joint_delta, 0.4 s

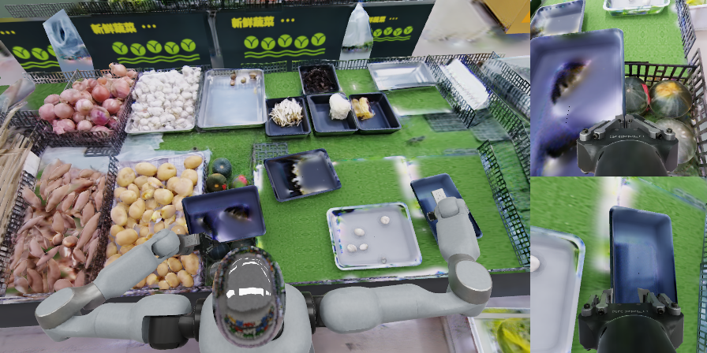R joints 34 6 -95 64 54 -37 -21, 422 -806 94, 34 -35 -87, 9 -91 40, 43. L joints 53 -13 14 -121 -22 22 33, 361 153 65, 27 -56 -78, -96 -13 -24, 3. Camera -128 -30 1363, 53 -2 -85, -6 -100 -1

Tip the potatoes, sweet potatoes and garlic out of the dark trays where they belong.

R500500500500500500500501 L504496503507506492493497
